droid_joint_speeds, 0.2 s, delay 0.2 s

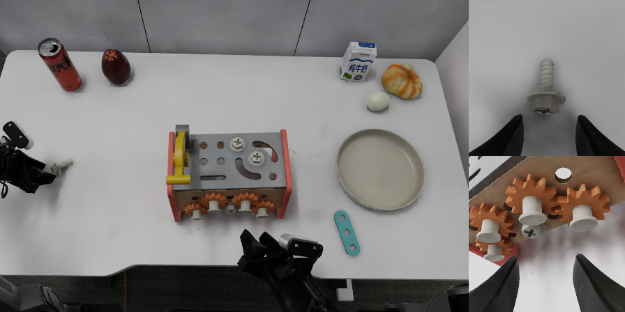R joints 95 92 -18 78 -53 17, 159 -62 116, 77 42 -48, 6 -80 -60, 39. L joints 38 111 -56 -42 50 108, 309 415 36, 25 -41 -88, -65 -74 16, 37. Camera -2 -5 851, 41 -1 -91, 3 -100 3

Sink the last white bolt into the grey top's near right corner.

[0.00, 0.00, 0.00, 0.00, 0.00, 0.00, 0.62, -0.01, 0.10, -0.05, 0.00, 0.02, 0.01, 0.62]
